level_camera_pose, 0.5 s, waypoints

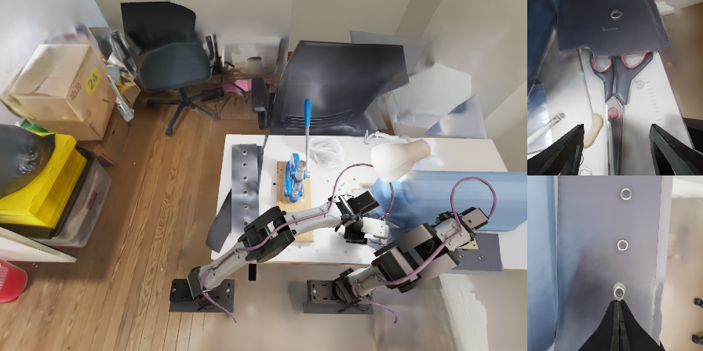R 574 906 223, 36 93 0, -1 0 -100, 0. L 346 927 270, 57 81 -17, -28 0 -96, 55. Camera 984, -1 88 48, 100 1 0
R643726306536593500499500400000 L586732318557581483472500404055

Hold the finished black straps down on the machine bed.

R643726306536593499499500400000 L587732317557580481470499405055
